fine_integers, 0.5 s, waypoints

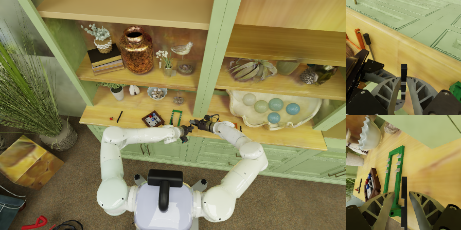R 584 -131 59, 46 71 -53, 4 -62 -79, 20. L 527 -122 61, 52 -51 -69, -5 79 -62, 7. Camera -100 -33 1222, 54 3 -84, 7 -100 1
58445,-13061,5895,-21756,2194,-5495,1959,52688,-12173,6055,-2957,24876,-8419,688

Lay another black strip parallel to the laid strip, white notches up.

56016,-17194,8583,-21741,2219,-5505,2006,52663,-12184,6044,-2972,24874,-8364,0
